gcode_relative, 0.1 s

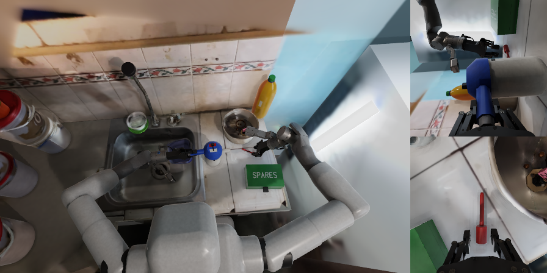R 449 -320 211, 16 34 -93, 89 -45 -1, 32. L 435 -9 280, 4 -100 0, 0 0 -100, 24. Camera 42 -45 1238, 45 -2 -89, -8 -100 -2

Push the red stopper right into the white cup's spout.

T1 G91 G1 X0.0 Y0.0 Z0.0 A0.2 B0.0 C-0.1 S33.5
T2 G91 G1 X0.0 Y0.0 Z0.0 A0.0 B0.0 C0.0 S0.0
